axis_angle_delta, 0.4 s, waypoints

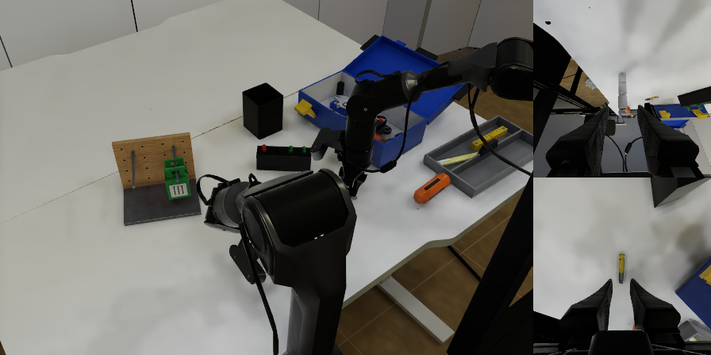R 326 -72 38, 0 -1 -100, 57 -82 1, 25. L 219 138 100, -3 -67 -74, 100 -5 0, 43. Camera -230 524 803, 61 -41 -68, -56 -83 0

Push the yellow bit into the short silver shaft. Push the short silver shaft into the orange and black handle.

right position: 0.1 0.0 -2.8; rotation: -0.12 0.05 -0.99 2.4; gripper: 2.6
left position: -0.1 -3.0 -3.2; rotation: -0.52 0.56 -0.65 0.2; gripper: 4.4
